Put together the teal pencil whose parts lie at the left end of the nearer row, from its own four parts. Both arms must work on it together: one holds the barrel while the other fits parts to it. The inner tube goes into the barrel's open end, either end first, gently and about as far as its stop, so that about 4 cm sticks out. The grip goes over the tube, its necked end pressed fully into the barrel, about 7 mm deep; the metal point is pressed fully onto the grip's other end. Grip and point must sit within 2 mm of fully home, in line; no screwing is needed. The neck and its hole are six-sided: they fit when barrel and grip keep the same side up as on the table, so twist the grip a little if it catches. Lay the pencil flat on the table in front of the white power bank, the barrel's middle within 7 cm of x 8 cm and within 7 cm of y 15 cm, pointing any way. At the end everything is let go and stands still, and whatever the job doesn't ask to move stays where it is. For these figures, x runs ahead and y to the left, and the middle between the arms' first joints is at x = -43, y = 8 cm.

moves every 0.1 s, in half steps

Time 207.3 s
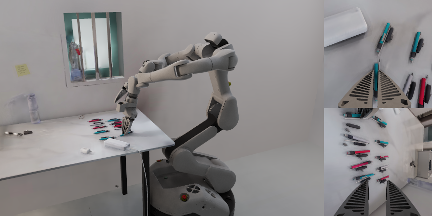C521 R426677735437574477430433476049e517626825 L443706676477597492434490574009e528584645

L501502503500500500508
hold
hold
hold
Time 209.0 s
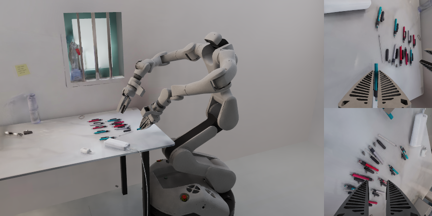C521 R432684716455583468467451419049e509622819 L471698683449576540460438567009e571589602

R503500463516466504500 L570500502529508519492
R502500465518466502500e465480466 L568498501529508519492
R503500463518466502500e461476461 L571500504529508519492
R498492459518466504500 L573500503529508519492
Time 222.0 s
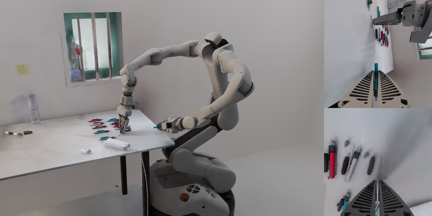C521 R439706680484598487564501423006e493606753 L496697686440539570488409540009e593596598

R499494497
R501496498
hold
hold
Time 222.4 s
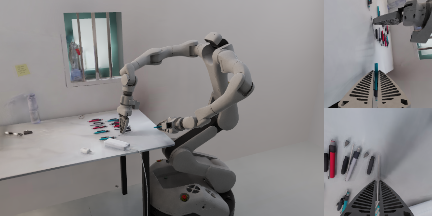C521 R439705680484598487564501423006e493606753 L496697686440539570488409540009e593596598

hold
hold
R498500499
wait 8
R499502502
hold
hold
hold
hold
hold
hold
R500504500
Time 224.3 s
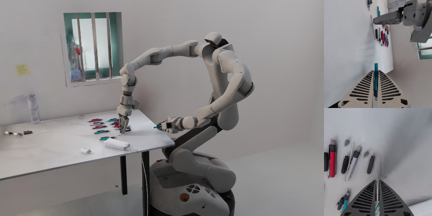C521 R439705679484598487564501423006e493606752 L496697686440539570488409540009e593596598

hold
hold
hold
hold
R502502501500500500495
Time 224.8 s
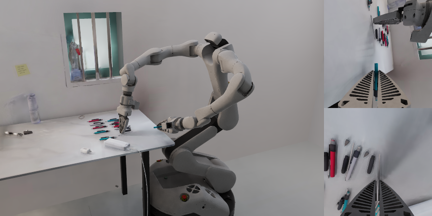C521 R439705679484598487564501423004e493606752 L496697686440539570488409540009e593596598

R502502501500500500495
hold
hold
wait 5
R500500500500500500510
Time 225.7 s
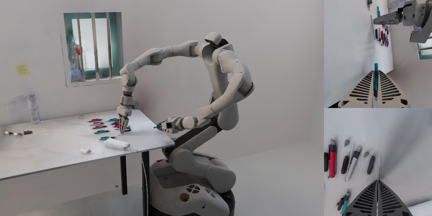C521 R439706680483598487564501423000e493606753 L496697686440539570488409540009e593596598

R500500500500500500510
R500500500500500500509
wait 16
R500502500
hold
hold
hold
hold
hold
hold
hold
hold
hold
hold
R500502500
hold
hold
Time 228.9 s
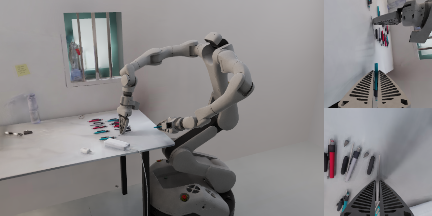C521 R439706680483598487564501423008e493606753 L496697686440539570488409540009e593596598

hold
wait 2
R500500500500500500495
R500500500500500500495
hold
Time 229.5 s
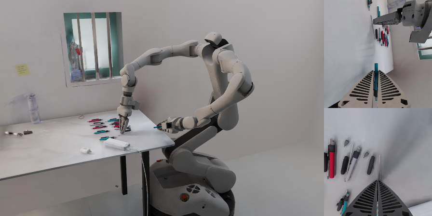C521 R439706680483598487564501423000e493606753 L496697686440539570488409540009e593596598

hold
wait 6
R500500500500500500510
R500500500500500500510
R500500500500500500508
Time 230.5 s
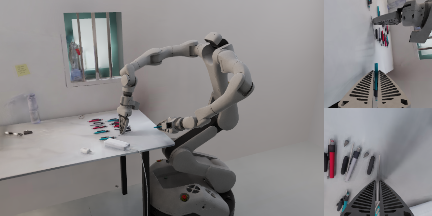C521 R439706680483598487564501423008e493606753 L496697686440539570488409540009e593596598

hold
hold
hold
hold
hold
hold
hold
hold
hold
hold
R500502500
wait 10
R500502500
hold
hold
hold
hold
hold
hold
R500502500
hold
hold
hold
hold
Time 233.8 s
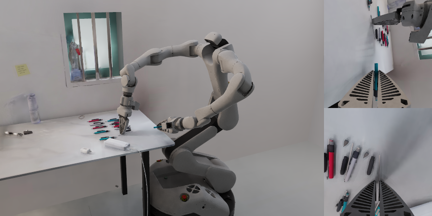C521 R439707679483598487564501423008e493606752 L496697686440539570488409540009e593596598

R500500500500500500495
R500500500500500500495
hold
hold
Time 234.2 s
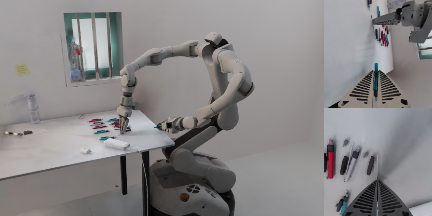C521 R439707679483598487564501423000e493606752 L496697686440539570488409540009e593596598

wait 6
R500498500
R500494500
R500494500500500500512
R500496500500500500512
R500496500500500500510
R500494500
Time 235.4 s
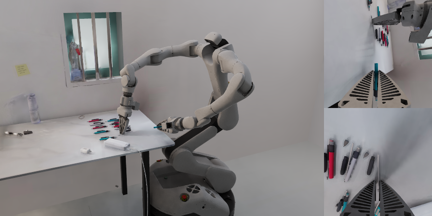C521 R439707680483598487564501423010e493606752 L496697686440539570488409540009e593596598

R500496500
R499496497
R499496497
hold
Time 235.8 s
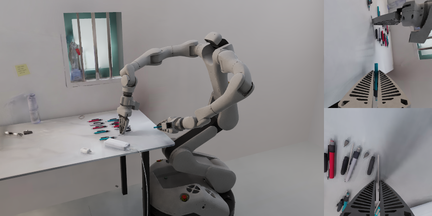C521 R439706680483598487564501423010e493606752 L496697686440539570488409540009e593596598

hold
R501500498
R501502498
R500504500
R500504500
R499504502
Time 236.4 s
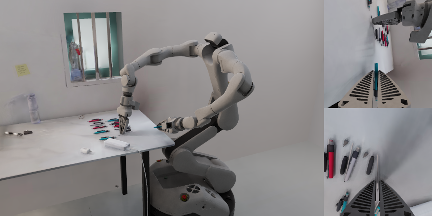C521 R439706679483598487564501423010e493606752 L496697686440539570488409540009e593596598

R499504502
R499504502
R499504502
R499504502
hold
hold
hold
hold
hold
R500502500
R500504500
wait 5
R499502502500500500495
R499502502500500500495
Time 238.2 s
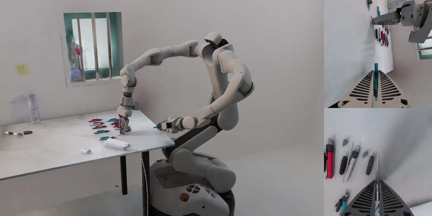C521 R439707679484598487564500424004e493606752 L496697686440539570488409540009e593596598

R499502502502500501495
hold
hold
hold
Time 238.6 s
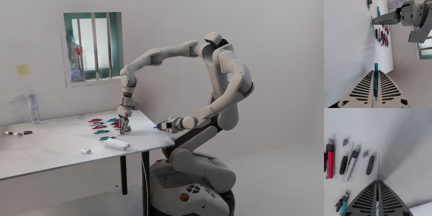C521 R439707679483598487564501423001e493606752 L496697686440539570488409540009e593596598

R499502502500500500508
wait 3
R504482501500502500490
R507462498
R520454490499506502499
R533458486499510504499
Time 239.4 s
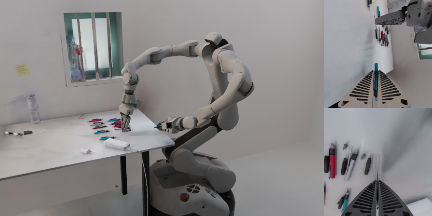C521 R443702678483598488562501422001e492605755 L496697686440539570488409540009e593596598

R548470483496516505499
R559476483496518505499
R544488490497512501499
R546490489497512501499
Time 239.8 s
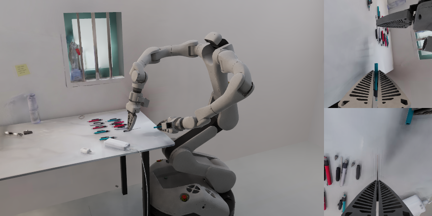C521 R453698675479597488554502416001e490605762 L496697686440539570488409540009e593596598

R553488487497516503499e493480514
R547490487497512501499e492468510
R526478488499510504499
R528480487499508504499
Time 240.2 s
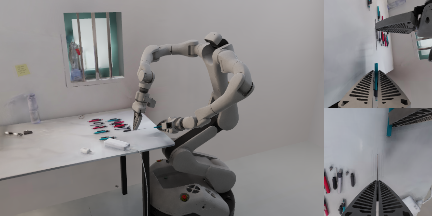C521 R461697674476597489546501411001e489602764 L496697686440539570488409540009e593596598

R533488491499506502499
R528490493497506501499e494460498
R517492495e493450495
R503478491
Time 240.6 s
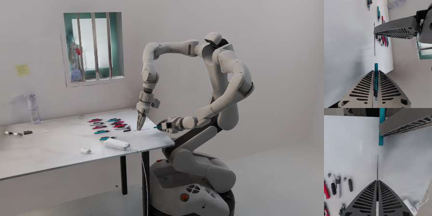C521 R466697673476596489543501410001e488597764 L496697686440539570488409540009e593596598

R508484494
R513494500500502500499
R509494503e498460493
R511494504e496452492
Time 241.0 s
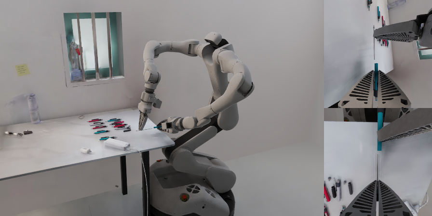C521 R469697674476597490542501409001e488594764 L496697686440539570488409540009e593596598

R505482491499502504499
R506488494
R506494500
R501494503e499478497
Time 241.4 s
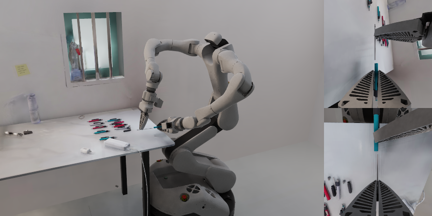C521 R470696673475596490541501409001e488591763 L496697686440539570488409540009e593596598

R499494502e499480497
R498490495
R499494496
R499494496
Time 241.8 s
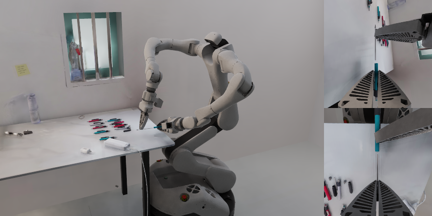C521 R470696673475596490541501409001e488589763 L496697686440539570488409540009e593596598

R501494498
R501496498
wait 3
L497498497
L494498494
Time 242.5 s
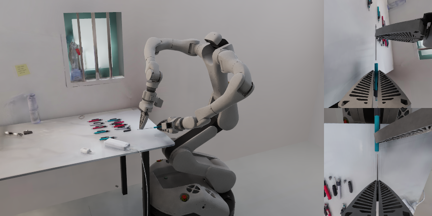C521 R470695673475596490541501409001e488588763 L496697685440539570488409540009e593596598

L490498492
Re501474496 L489496494
Re502470494 L491496497
R494494498 L490496499
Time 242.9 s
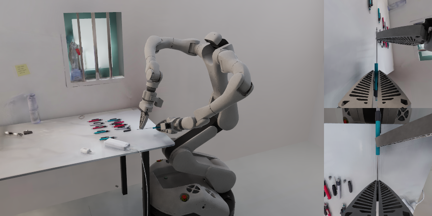C521 R470695673475596490541501409001e488586762 L494697684440539570488409540009e592596598

L490496499
R499502504 L492496497
R501504504 L491498497
R501504503e502474494 L489498496e478492501
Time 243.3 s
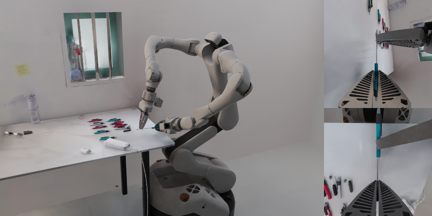C521 R470696673475596490541501409001e488585762 L494698683441539570487409540009e590596598

R508502503e501472496 L492498497e480492501
R506494502 L485490495
R511502506 L492494499
R510504508
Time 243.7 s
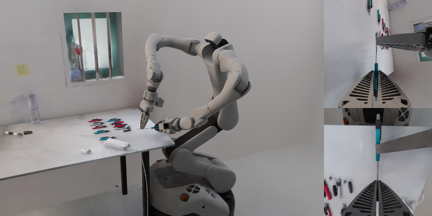C521 R472695673474596490542501409001e488582761 L492697683440539570488409540009e588595598

R509506510
R511506510
R511504510e502482501
R509504510e502480501 Le487492502
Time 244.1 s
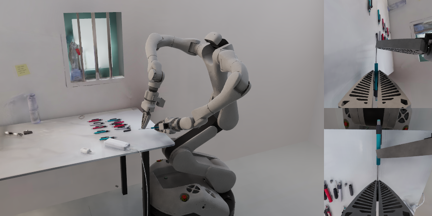C521 R474695675474596490541501409001e488581762 L493698683441539570487409540009e588595598

R511500506 Le485490501
R509502505 L489492496
R508504507
R510506508 L504504499
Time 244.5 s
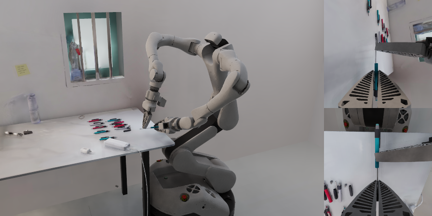C521 R475695675474596489542501409001e488580762 L492697683440539570488409540009e587594598

R511506510 L504502499
R513506511
R510504512 Le484492503
R510504512 Le482490502
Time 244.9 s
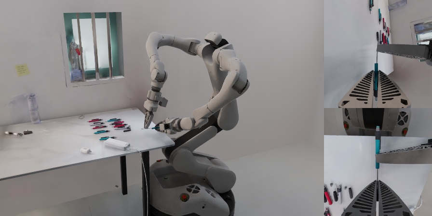C521 R478696676474596489542501409001e488579762 L493697683440539570487409540009e586593598

R511504510e502482501 L490494499
R511504510e503482499
R511502506 L504504499
R508504507 L504504499
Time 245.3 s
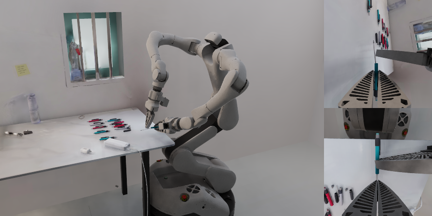C521 R479696677474596490542501409000e488578762 L492697683440539570488409540009e585592598

R510504508
R510504508 Le482490502
R511504510 Le482490504
R506504508 L490492499
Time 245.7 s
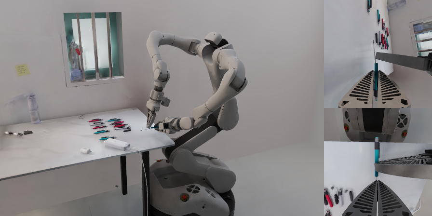C521 R481696678474596489542501409000e488577763 L492697683440539570488409540009e583591599

R502504507
R500504506 L506504500
R500504506 L504504499
R500504506
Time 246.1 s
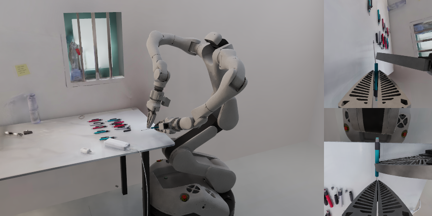C521 R481696678474596489542501409000e488577763 L492697683440539570488409540009e583591599

R500504506
R501504503
R502502501
hold
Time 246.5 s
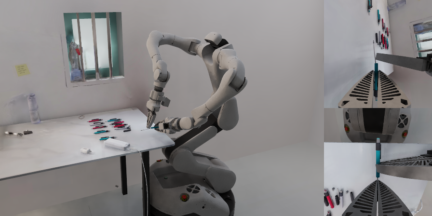C521 R481696678474596490541501409000e488577763 L492697683440539570488409540009e582591599

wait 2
R500498500500500500514
R500496500500500500514
R494496498501500498513
R489496494500500494500
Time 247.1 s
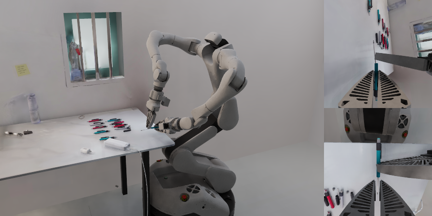C521 R481696678475596490541501409012e488577763 L492697683440539570488409540009e582591599

R483494489501500490500
R481498489502500488500
R484502490501500490500
R492506493503500492500
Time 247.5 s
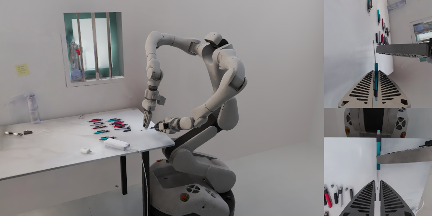C521 R477695677482598491541500409013e488578762 L492697683440539570488409540009e582591599

R496510494502500494500
R501508496
R504510499
R504512499
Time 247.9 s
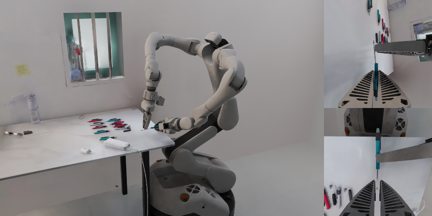C521 R476696676483598492541500409013e488580761 L492697683440539570488409540009e582591599

R503514499
R502516501
R499512502
R498508499
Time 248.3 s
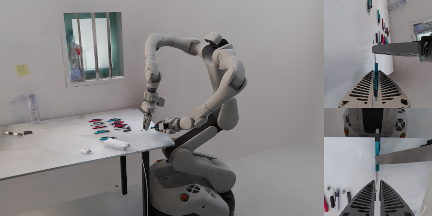C521 R477698676484598492541499409013e488581761 L492697683440539570488409540009e582591599

R498504499
R497504501
R497504501
hold
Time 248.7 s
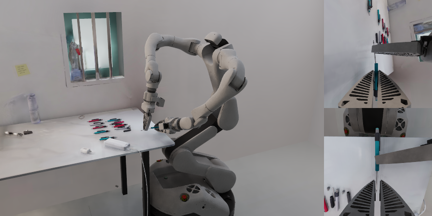C521 R477698676484598492541499409013e488581760 L492697683440539570488409540009e582591599

hold
hold
hold
R500500500500500500495
R500500500500500500495
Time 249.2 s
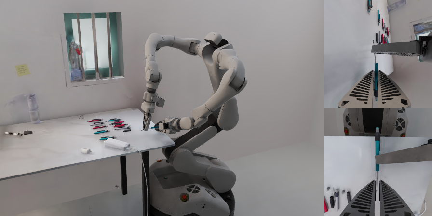C521 R477698676483598492541500409008e488581760 L492697683440539570488409540009e582591599

R500500500500500500495
R502500501500500500495
hold
hold
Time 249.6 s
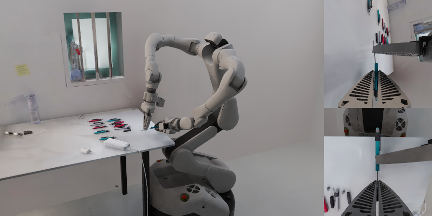C521 R477698676484598492541500409002e488581761 L492697683440539570488409540009e582591599

hold
hold
R500500500500500500508
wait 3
R502498501499500504490
R501496503497500509499
R503492503494500511499
R503490503494500511499
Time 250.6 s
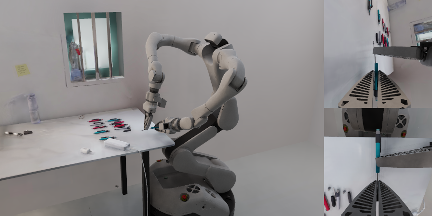C521 R478698677478597490541499409002e488580762 L492697683440539570488409540009e582591599

R503492503497500508499
R505494504
R501496503
R501496504
